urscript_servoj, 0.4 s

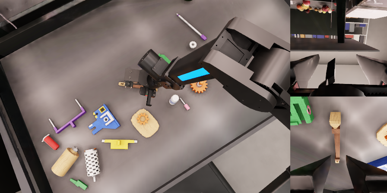R joints 17 163 89 7 -11 -26, 454 -75 65, 30 29 -91, -71 70 -1, 29. L joints 1 3 0 -2 0 -2, 246 258 457, 99 4 -12, -4 100 -4, 84. Camera 298 22 767, 16 -11 -98, -58 -81 -1
servoj([0.2930, 2.8391, 1.5542, 0.1210, -0.1949, -0.4522]) # right
rq_move(168) # right
servoj([0.0243, 0.0524, 0.0048, -0.0409, 0.0010, -0.0354]) # left
rq_move(0) # left

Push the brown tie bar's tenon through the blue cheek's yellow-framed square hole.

servoj([0.2952, 2.8857, 1.5807, 0.1255, -0.2130, -0.4618]) # right
rq_move(169) # right
